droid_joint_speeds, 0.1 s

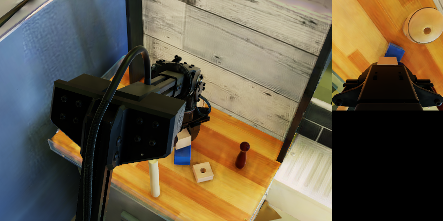R joints 16 30 8 4 48 -43, 355 106 59, 2 4 -100, 83 -55 0, 28. Camera 3 -112 667, 50 35 -79, 58 -82 0

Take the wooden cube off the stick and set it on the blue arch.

[0.00, 0.04, 0.02, 0.01, -0.07, -0.01, 1.00]
